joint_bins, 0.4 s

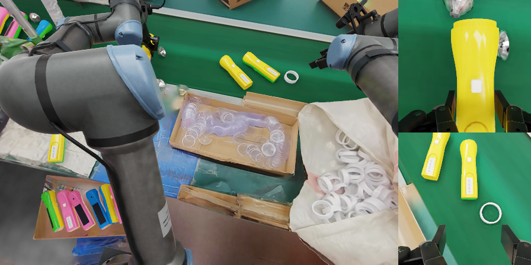R joints -85 -122 -81 -48 114 -50, 762 -214 186, 26 42 -87, 85 -53 0, 64. L joints -68 -135 -71 -54 87 15, 789 412 59, 17 1 -99, 10 -100 1, 46. Camera 147 68 768, 42 8 -90, 20 -98 1

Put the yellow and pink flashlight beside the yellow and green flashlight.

128 128 128 128 128 128 186 137 165 107 113 128 131 18
